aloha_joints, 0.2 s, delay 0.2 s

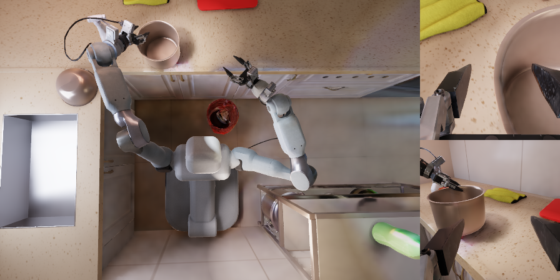R joints -41 -42 39 112 138 -15 -24, 444 -131 997, 70 71 -8, 72 -70 0, 71. L joints 78 77 -14 -66 -143 26 57, 646 281 920, 71 -41 -58, -50 -87 0, 62. Camera 20 8 1942, 8 -4 -100, -3 -100 4
[1.364, 1.345, -0.245, -1.150, -2.504, 0.451, 0.994, 0.61, -0.708, -0.727, 0.685, 1.961, 2.402, -0.267, -0.426, 0.70]

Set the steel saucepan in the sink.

[1.372, 1.313, -0.294, -1.178, -2.481, 0.435, 0.944, 0.20, -0.708, -0.727, 0.685, 1.961, 2.401, -0.267, -0.426, 0.69]
